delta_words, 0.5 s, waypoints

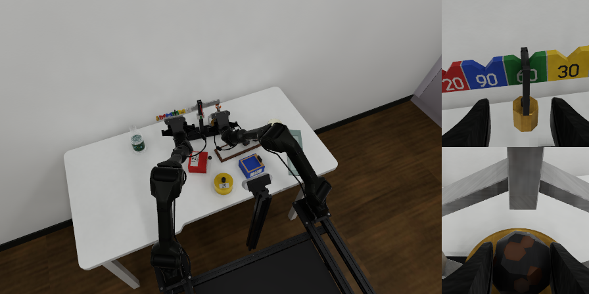R -9 1116 951, -22 48 85, 97 1 25, 34. L -201 1008 863, -25 26 94, 97 0 25, 39. Camera 1181, 0 81 58, 100 0 0

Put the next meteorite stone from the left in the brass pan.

R left 3 down 10 tipaway 1 close 12 L right 0 open 1
